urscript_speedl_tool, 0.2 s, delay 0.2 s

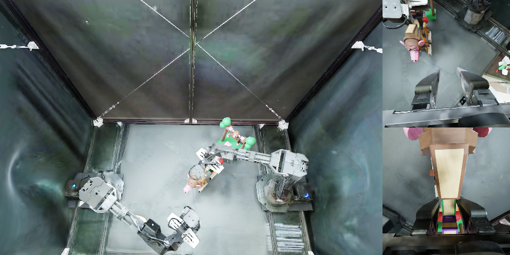R 103 1128 329, -9 99 -10, -71 1 70, 31. L 30 1021 70, 52 71 47, 72 -6 -69, 37. Camera 1241, 1 89 45, 100 -2 0

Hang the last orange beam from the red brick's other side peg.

speedl(in_tool([-0.035, -0.001, -0.002, 0.00, 0.00, 0.00]), a=5) # right
rq_move(255) # right
speedl(in_tool([0.000, 0.000, 0.000, 0.00, 0.00, 0.00]), a=5) # left
rq_move(103) # left
